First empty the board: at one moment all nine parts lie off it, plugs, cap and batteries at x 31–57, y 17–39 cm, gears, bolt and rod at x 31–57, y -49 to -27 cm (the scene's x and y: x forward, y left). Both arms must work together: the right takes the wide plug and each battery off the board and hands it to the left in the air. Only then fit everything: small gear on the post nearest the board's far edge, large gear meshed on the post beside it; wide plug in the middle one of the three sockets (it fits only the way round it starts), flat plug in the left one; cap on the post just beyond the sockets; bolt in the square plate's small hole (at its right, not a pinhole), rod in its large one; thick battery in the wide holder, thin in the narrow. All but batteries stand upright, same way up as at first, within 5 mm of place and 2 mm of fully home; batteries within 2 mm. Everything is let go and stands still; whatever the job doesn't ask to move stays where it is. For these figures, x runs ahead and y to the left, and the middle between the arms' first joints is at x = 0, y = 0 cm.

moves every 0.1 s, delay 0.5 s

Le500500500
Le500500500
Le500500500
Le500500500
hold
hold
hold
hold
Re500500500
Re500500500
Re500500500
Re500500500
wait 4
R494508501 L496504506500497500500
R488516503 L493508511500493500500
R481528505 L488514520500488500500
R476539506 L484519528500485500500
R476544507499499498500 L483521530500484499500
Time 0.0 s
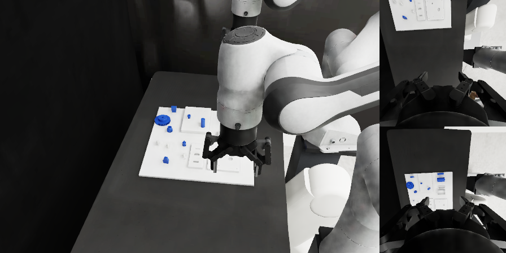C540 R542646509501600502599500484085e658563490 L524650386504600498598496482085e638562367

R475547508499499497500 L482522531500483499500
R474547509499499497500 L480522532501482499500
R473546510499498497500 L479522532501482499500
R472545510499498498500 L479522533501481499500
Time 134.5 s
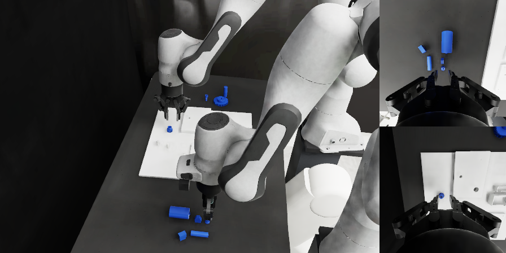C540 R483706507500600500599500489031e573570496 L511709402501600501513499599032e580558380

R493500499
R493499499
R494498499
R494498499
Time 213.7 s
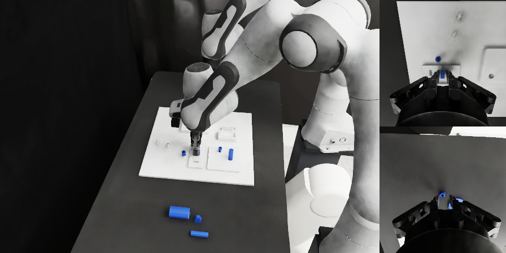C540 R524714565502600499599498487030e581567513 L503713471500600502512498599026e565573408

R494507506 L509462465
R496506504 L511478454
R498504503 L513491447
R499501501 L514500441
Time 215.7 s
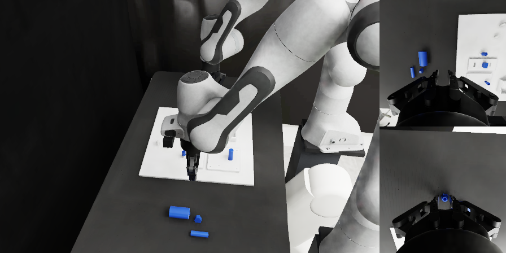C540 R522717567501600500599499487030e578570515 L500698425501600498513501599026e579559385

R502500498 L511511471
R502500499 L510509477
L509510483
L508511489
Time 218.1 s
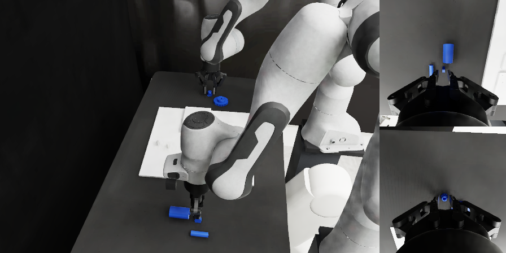C540 R522717567501600500599499487030e578569515 L503708402501600501512499599026e576559382

R499500500500500500470
R499500500500500500473
R499500500500500500482
R500500500500500500485
R500500500500500500485
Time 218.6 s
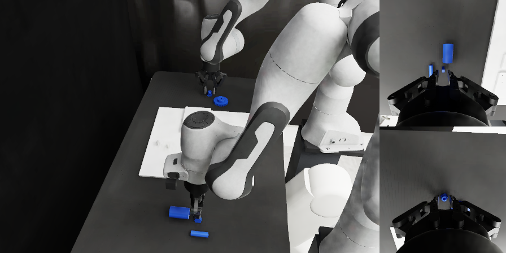C540 R523717567501600500599499487027e578569515 L503708402501600501512499599026e576559382

R500500500500500500485
hold
hold
hold
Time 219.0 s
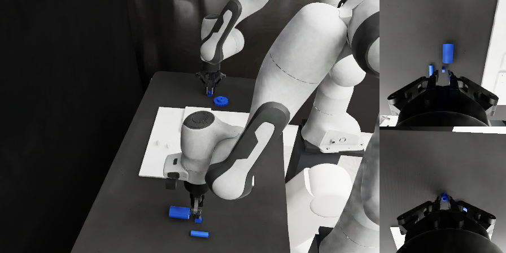C540 R523716567501600500599499487014e580568514 L503708402501600501512499599026e576559382

hold
R500489500
R500477500
R497458495
R494442491
R487449478
R482462467
R480478460
R480491458
R480498458502500498490
R479500459502500498490
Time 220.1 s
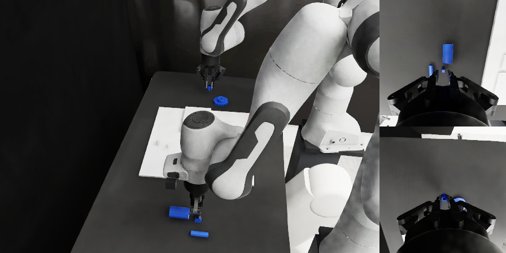C540 R520704565500600499599499487014e585565511 L503708402501600501512499599026e576559382

R478500460502500498490
R476499461
R474498462503501499490
R472497463503501499490
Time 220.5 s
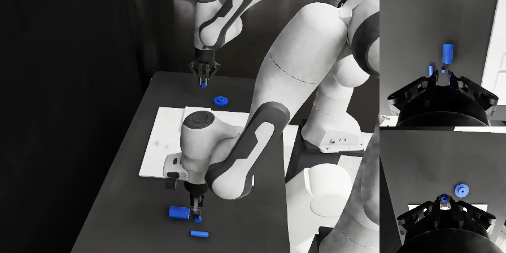C540 R513698553500600498599500488014e590562507 L503708402501600501512499599026e576559382

R470498463503501499490
R470499464
R469501464503501499490
R468502465503500498490
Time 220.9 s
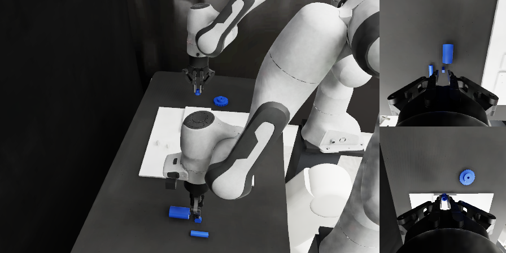C540 R507698539500600498599500488014e589562504 L503708402501600501512499599026e576559382

R468504465503500498490
R467504465503501498490
R466505464503501499490
R466505464503501499490
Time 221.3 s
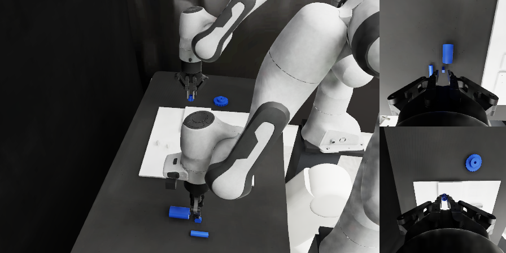C540 R499696527500600498599500487014e587562500 L503708402501600501512499599026e576559382

R466505464503501499490
R466504463503501499490
R465504463503501499490
R465507463503500499490
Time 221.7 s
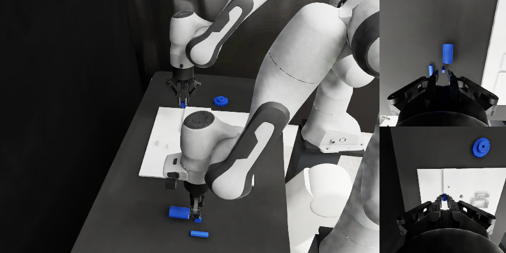C540 R492695514500600497599500488014e584563497 L503708402501600501512499599026e576559382

R465509463503500499490
R466512465503501499490
R473512477503501499490
R477518483503501499490
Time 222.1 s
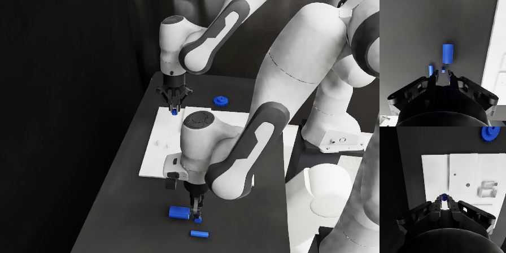C540 R484694502500600497599500487014e580566494 L503708402501600501512499599026e576559382

R480523488503501499490
R482525490503501499490
R483524490503501500490
R484522493
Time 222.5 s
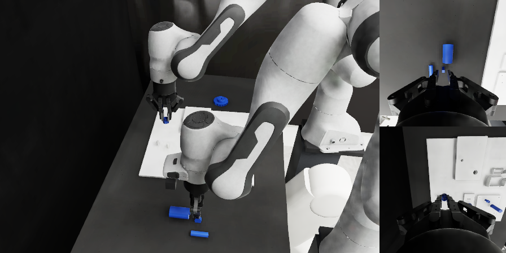C540 R477695490500600497599499488014e576569490 L503708402501600501512499599026e576559382

R486520495
R486518497
R487517498
R487517498
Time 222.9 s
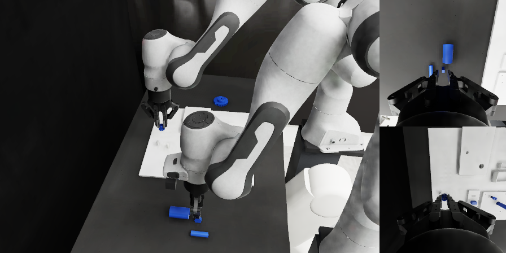C540 R474700487502600498599498488014e571572489 L503708402501600501512499599026e576559382

R488517498
R488517498
R488514498
R488511498
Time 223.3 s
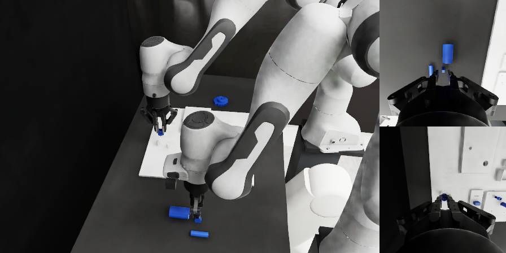C540 R473704486503600499599497488014e569574488 L503708402501600501512499599026e576559382

R488508498
R489507497
R489507497
R491507498
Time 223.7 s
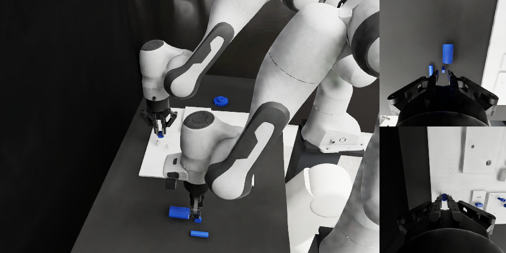C540 R473707486503600499599497488014e567576487 L503708402501600501512499599026e576559382

R494506500
R496503502
R498501502
R500498502
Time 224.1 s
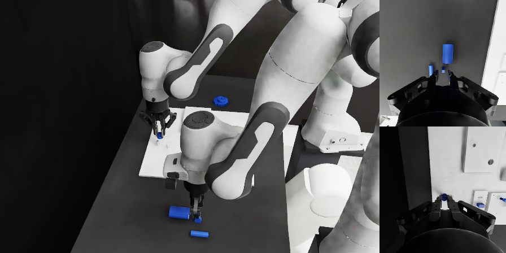C540 R472707485502600499599498488014e566576487 L503708402501600501512499599026e576559382

R501498502
R501498501
R502498501
R502498501
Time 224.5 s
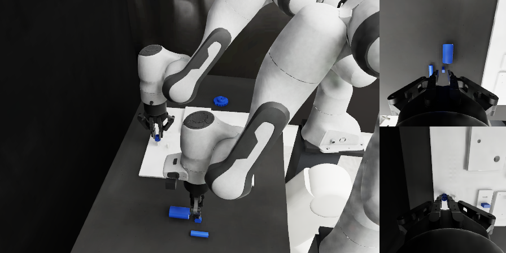C540 R470709485501600500599499487014e565578487 L503708402501600501512499599026e576559382

R502498500
R502498500
R502498499
R502498499
R502500499
R502501500
R502503500
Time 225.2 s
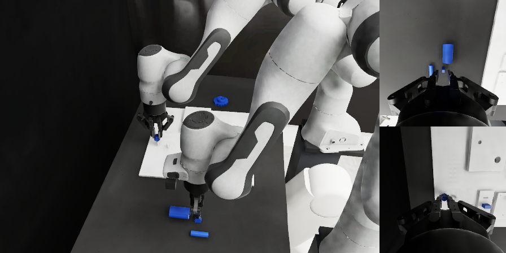C540 R470709485501600500599499487014e565578487 L503708402501600501512499599026e576559382

R502505500
R502505500
R501506500
R501507501
R501508501
R501509501
R501509501
R501510500
R501510500
R500509500
R500508501
R500507501
R500507501
R500507500
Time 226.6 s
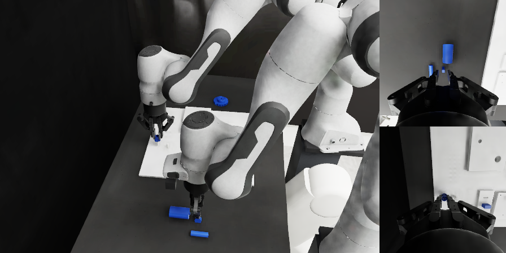C540 R470710485501600500599499487014e564578487 L503708402501600501512499599026e576559382

R500506500
R500504500
hold
hold
hold
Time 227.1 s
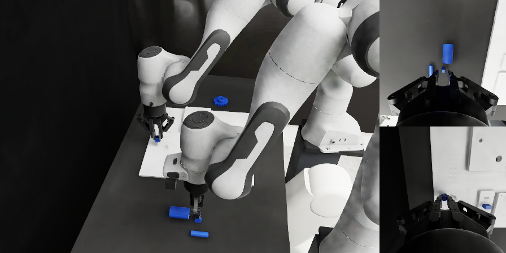C540 R470711485501600500599499487014e564579487 L503708402501600501512499599026e576559382

hold
R500501500 L501505500
R500502500 L501510500500501500500
R500504500 L502515501
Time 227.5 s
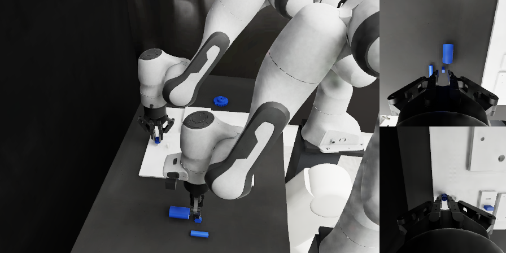C540 R470712485501600500599499487014e563579487 L503708402501600501512499599026e576559382

R500505500 L501518501500502501500
R500506500 L499516502
R500506500 L498515502501502502500
R500505500 L498513502501502502500
R500505500 L497512503501502502500
R500504500 L497510503501502502500
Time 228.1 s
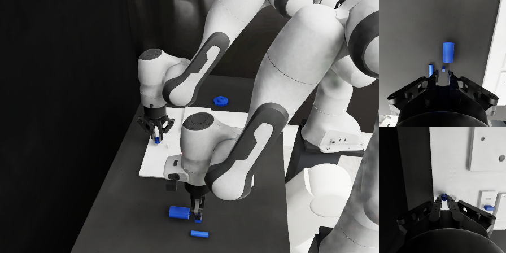C540 R470712485501600500599499487014e563580487 L504711402502600500513500599026e574560383

R500504500 L496508503502502502500
R500504500 L496505503502502502500
R500505500 L496504502502502502500
R500505500 L496503501502501502500
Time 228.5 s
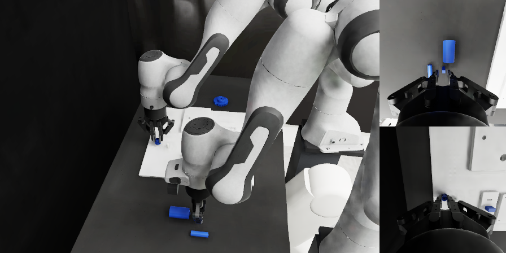C540 R470714485501600501599499487014e563580487 L505715402502600499513501599026e571561384

R500506500 L496502501502501502500
R500506500 L497502500
R500505500 L499502500
R500503500
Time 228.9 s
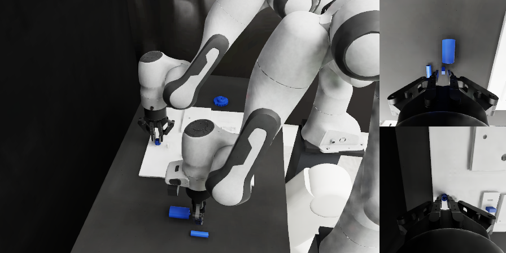C540 R470714485501600501599500487014e563580486 L505716402503600499514501599026e570562385

R500502500
hold
hold
hold
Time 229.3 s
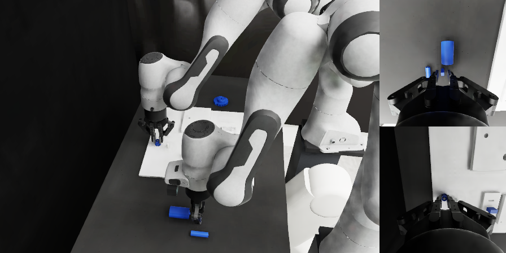C540 R470715485501600501599500487014e562581486 L504716402501600501515499599026e569562385

hold
hold
hold
hold
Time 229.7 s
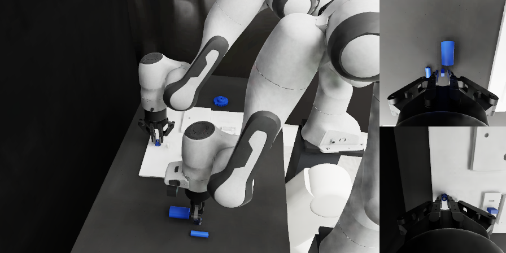C540 R470715485501600501599500487014e562581486 L503716402501600501515499599026e569563385

hold
hold
hold
R500500500
R500498500
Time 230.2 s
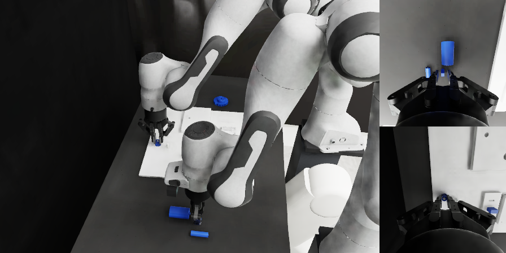C540 R470715485501600500599500487014e562581486 L503716402501600501515499599026e569563385

R500498500500500499514 L501499499500500500474
R500498500500500499514 L501499499500500500474
R500498500500500499514 L501499499500500500477
R500497499500500500508 L501499500500500500486
R498495498 L501499500500500500491
R498493498 L501499500500500500491
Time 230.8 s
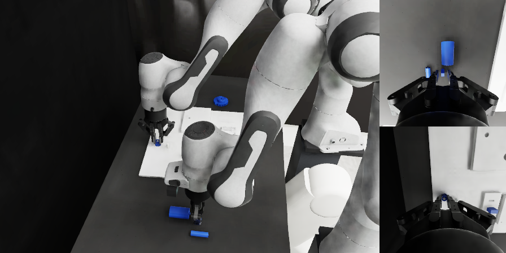C540 R470715485501600500599499487018e562581486 L504716402501600501515499599018e569563385

R498494498 L501499500500500500491
R500495499
R501496499
R503497500
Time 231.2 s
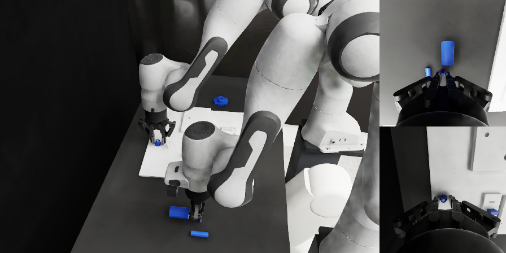C540 R471716486501600500599499487029e562581486 L504716402501600501515499599009e569563385

R503497500
R503488500
R503480500
R503469500 L499489500
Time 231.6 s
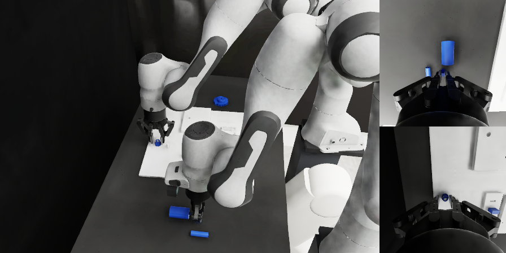C540 R470716485500600500599500487029e562581486 L504716402501600501515499599009e569563385

R503461501 L499478500
R510453509501500500521 L500460503
R517448517501500500521 L502445506
R528462529502500500518 L502450518
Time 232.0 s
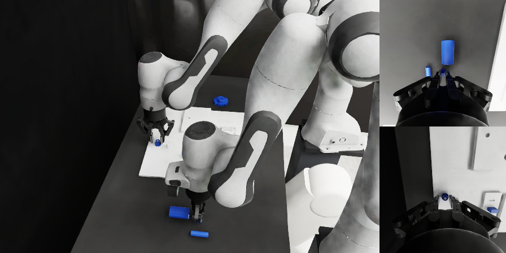C540 R470714485501600500599499487029e563580487 L504716402501600501515499599009e570562385

R537478537502500500509 L503461530
R543494542 L503475538
R545503543503499499500 L502489543497499499491
R543506543503499500500 L499497545497498498491
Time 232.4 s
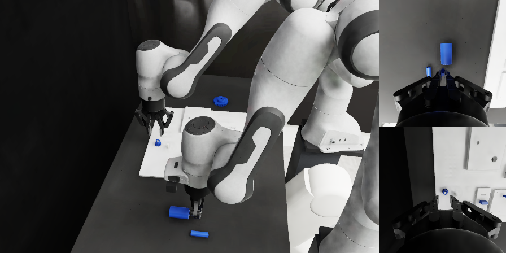C540 R469701485501600498599499487041e568575488 L503709403500600502516498599009e575560383

R540505541503499501500 L497501546497498498491
R539503540503498502500 L494503546497498498491
R539502540503498502500 L493505547497499498491
R539501540503498502500 L492507547497499498491
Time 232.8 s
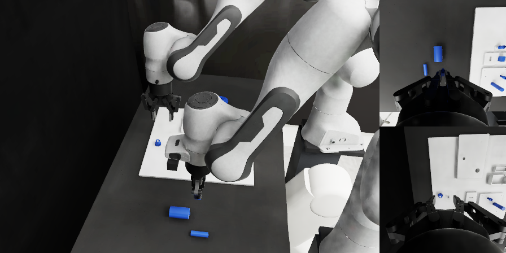C540 R479695495502600498599498486050e576568491 L504698413499600503516497599009e584557380

R539501540502498503500 L492508548496498497491
R539501540502499503500 L491508549496498497491
R539501539502499502500 L491508549496498498491
R539501539502499502500 L490511548496498498491
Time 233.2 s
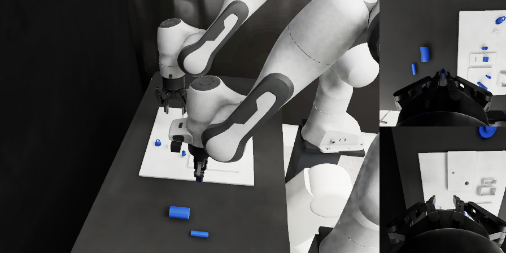C540 R489696506503600498599497486050e581565495 L505696427499600504515496599009e584557383

R538501538503498502500 L491514546496498498491
R538501538503498502500 L491516545496499498491
R538502538503498502500 L491523537496499498491
R538502538502498502500 L491529530496499499491
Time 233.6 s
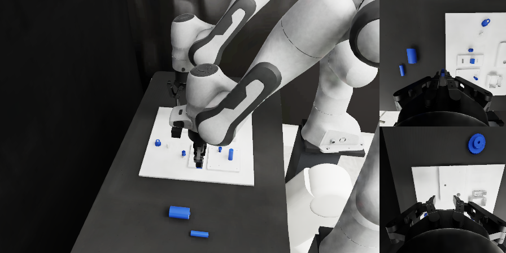C540 R501697518503600498599497485050e588562499 L505696443499600504514496599009e580559389

R537502537502498502500 L491533524496499499491
R537502537502498502500 L491535517497499499491
R537503537503498502500 L491535513
R537504537503498502500 L491534510
